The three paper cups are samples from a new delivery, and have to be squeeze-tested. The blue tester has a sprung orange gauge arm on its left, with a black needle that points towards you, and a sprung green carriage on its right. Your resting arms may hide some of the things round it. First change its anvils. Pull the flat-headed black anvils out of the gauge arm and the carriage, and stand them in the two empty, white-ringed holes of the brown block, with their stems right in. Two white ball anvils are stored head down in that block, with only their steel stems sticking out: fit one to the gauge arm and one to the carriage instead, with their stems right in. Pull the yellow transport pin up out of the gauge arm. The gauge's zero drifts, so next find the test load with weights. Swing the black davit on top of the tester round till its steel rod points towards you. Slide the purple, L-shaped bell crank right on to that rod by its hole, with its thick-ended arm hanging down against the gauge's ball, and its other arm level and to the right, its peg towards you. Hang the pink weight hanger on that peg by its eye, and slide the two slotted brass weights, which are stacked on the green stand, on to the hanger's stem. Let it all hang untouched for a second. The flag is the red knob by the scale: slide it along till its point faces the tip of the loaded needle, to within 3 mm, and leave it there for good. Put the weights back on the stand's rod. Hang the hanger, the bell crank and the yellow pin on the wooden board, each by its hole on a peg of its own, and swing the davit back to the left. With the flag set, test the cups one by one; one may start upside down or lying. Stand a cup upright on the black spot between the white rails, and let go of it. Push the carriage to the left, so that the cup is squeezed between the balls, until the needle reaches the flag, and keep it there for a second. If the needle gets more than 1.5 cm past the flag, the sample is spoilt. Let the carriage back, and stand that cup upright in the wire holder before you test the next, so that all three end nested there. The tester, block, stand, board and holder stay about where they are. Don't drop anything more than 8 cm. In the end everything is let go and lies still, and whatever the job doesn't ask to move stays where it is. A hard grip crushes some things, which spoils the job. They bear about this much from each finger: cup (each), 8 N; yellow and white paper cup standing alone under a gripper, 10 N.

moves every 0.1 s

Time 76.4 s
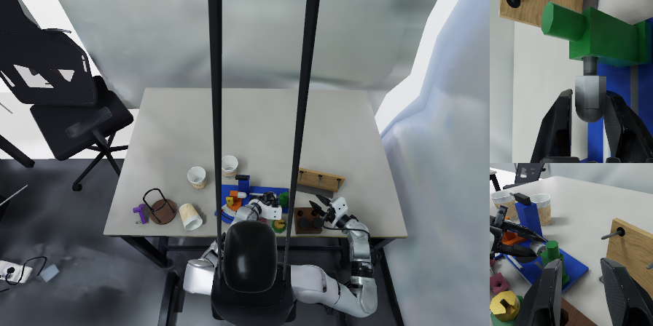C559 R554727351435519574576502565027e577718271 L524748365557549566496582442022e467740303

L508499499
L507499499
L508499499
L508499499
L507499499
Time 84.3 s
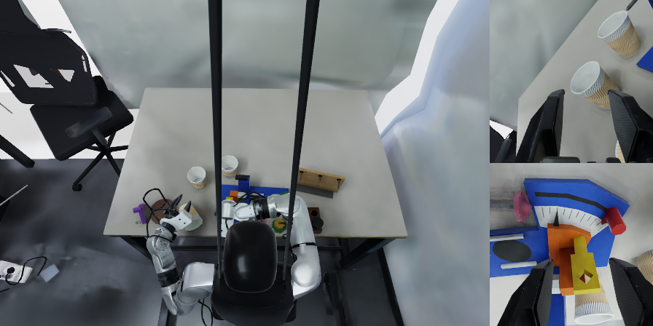C559 R483744350500593537401495512040e529690329 L446726354535516592562569464035e445739273

R499498516510497495500
R498498515510497496500
R498497514510498496500e489493497
R497497514510497496500e489493497
R498497512508499496500
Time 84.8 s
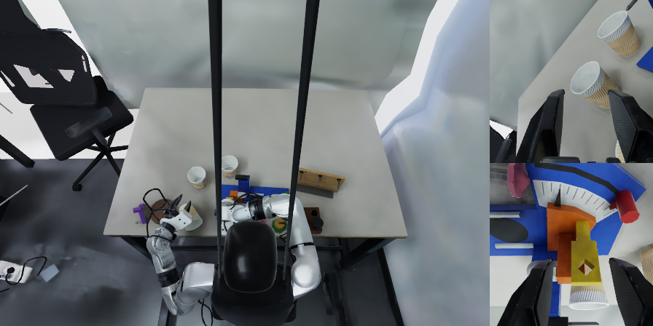C559 R483745354505588547400501508040e525689329 L446726354535516592562569464035e445739273

R498498508504500498500
R497496506503500500500
R498496506
R498496505
R498496505
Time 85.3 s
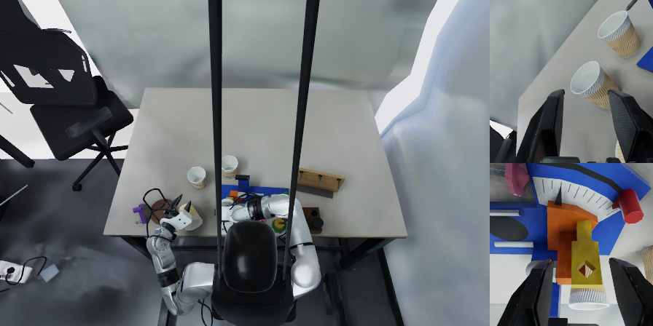C559 R483745355506587549400502507040e525689329 L446726354535516592562569464035e445739273

R498496504
R498497503
R499499501
hold
hold
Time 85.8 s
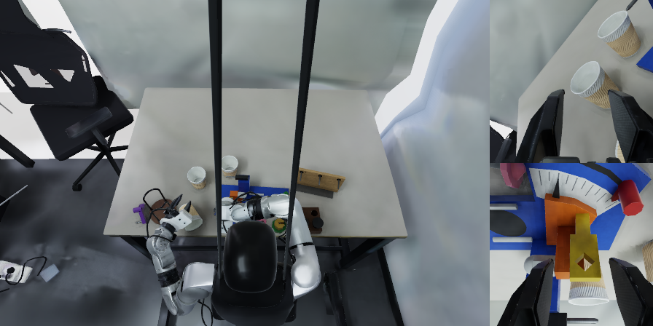C559 R483744356505586550400502508040e524688328 L446726354535516592562569464035e445739273

hold
hold
R499505504
R498509508501500499500
R499511511
R501511510
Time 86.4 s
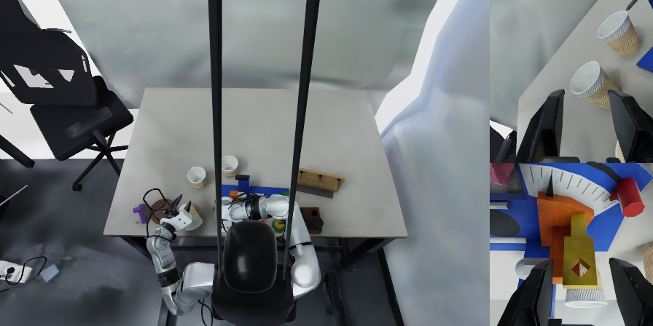C559 R482746359506586551400502507040e523690328 L446726354535516592562569464035e445739273

R502510508
R502509506
R502508504
R502507504
R501508503
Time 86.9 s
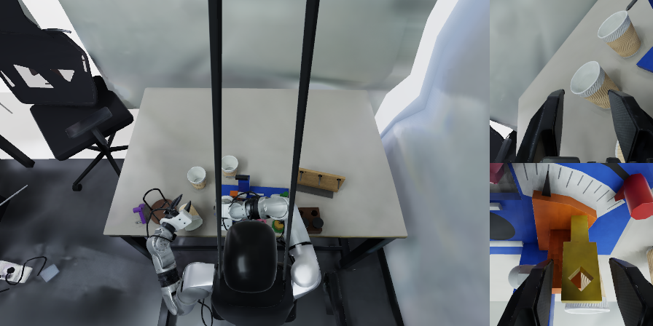C559 R482749361506586551400502508040e522692328 L446726354535516592562569464035e445739273

R501505502
R501502500
R502501500500501500473
R502501500500501500473
R502501500500501500484
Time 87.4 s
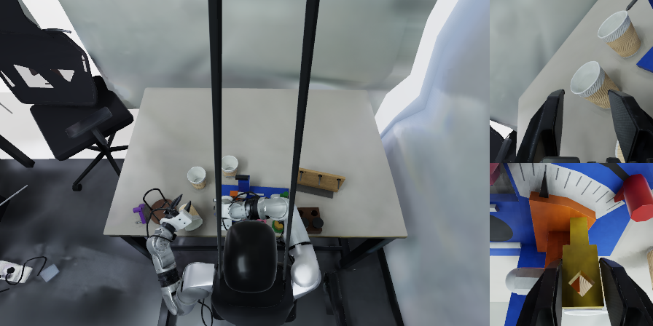C559 R482750361505586552400502508025e522692328 L446726354535516592562569464035e445739273

R502501500499501500489
R502501500499501500489
R502501500499501500489
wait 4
R501496500
R500492500
R500489500
R500486500
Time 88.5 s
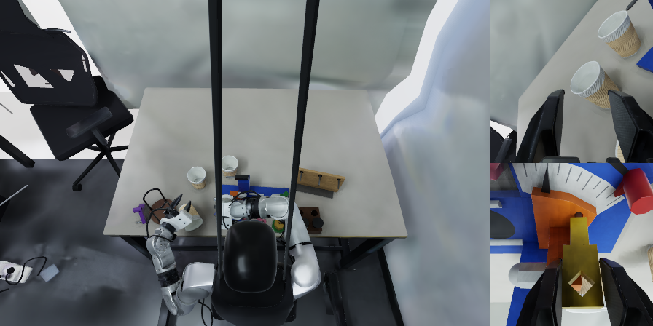C559 R482748361505586551400501508025e523691328 L446726354535516592562569464035e445739273

R500486500
R499486500
R499484500
R499482499
R512485494502498499490
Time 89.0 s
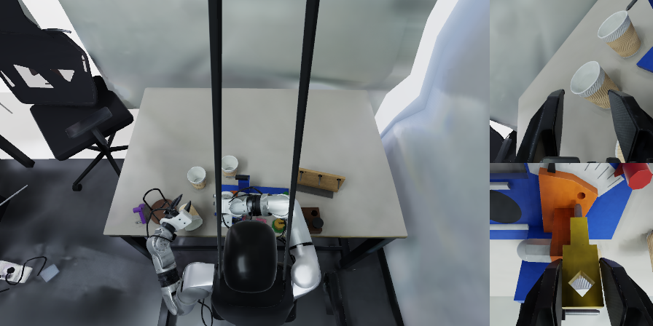C559 R484742361507586551400502509025e525687328 L446726354535516592562569464035e445739273

R526490489503498498490
R535493485504498497490
R523495488504497498490
R524498490503498498490
R529500491503500498490
